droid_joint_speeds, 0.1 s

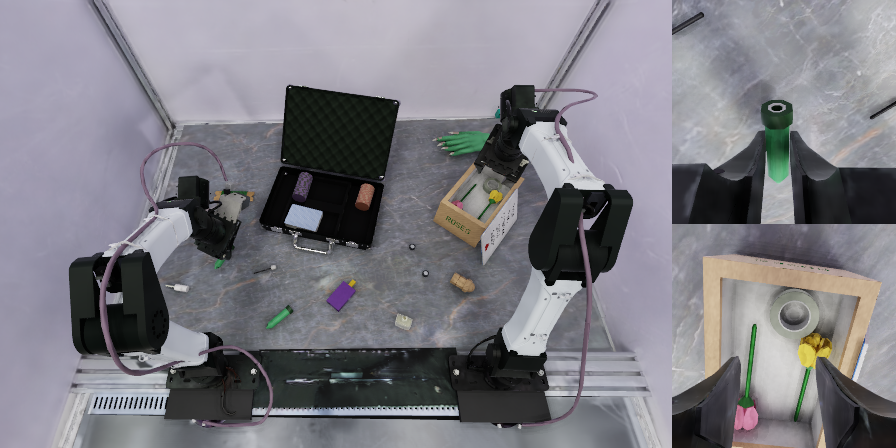R joints -3 113 98 -50 13 27, 447 -351 130, 41 -25 -88, -55 -84 -1, 54. L joints 5 86 50 -37 10 30, 275 317 41, 29 -15 -95, -45 -89 0, 16. Camera -112 15 859, 49 3 -87, 1 -100 -3

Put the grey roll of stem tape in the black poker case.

[-0.01, 0.08, 0.09, -0.07, 0.08, 0.17, 0.40, 0.00, 0.00, 0.00, 0.00, 0.00, 0.00, 1.00]
